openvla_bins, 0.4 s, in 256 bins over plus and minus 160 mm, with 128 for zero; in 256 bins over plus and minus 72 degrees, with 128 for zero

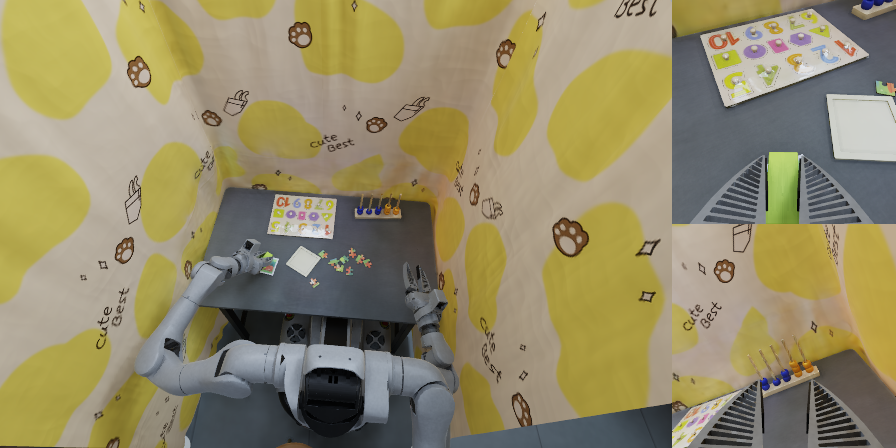R 282 162 1295, -9 -73 67, 90 23 37, 47. L -290 138 1485, 31 -4 95, 86 44 -26, 31. Camera 1384, 2 -54 -84

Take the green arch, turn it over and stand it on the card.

128 127 128 128 128 128 101 127 130 132 128 127 125 53
